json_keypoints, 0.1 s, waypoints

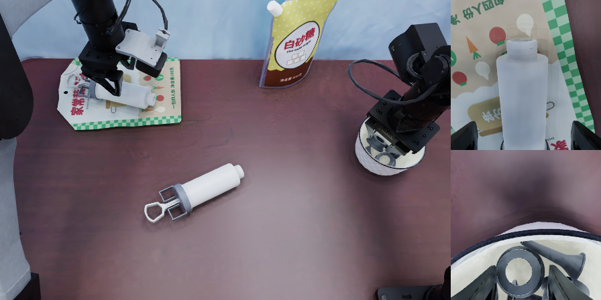R 296 -285 37, 16 -5 -99, -75 -65 -9, 39. L 421 207 84, -2 -4 -100, -96 28 1, 66. Camera -27 47 584, 49 -5 -87, -5 -100 3
{"right": {"points": [276.5, -279.2, 155.3, 318.0, -265.9, 39.7, 273.6, -304.1, 34.3]}, "left": {"points": [423.6, 211.9, 204.0, 379.5, 219.1, 84.6, 462.1, 194.8, 83.6]}}

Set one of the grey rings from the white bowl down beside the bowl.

{"right": {"points": [275.9, -280.3, 153.8, 318.4, -266.5, 38.4, 273.3, -305.7, 32.7]}, "left": {"points": [423.9, 212.2, 203.7, 380.0, 219.1, 84.4, 461.6, 194.8, 83.3]}}
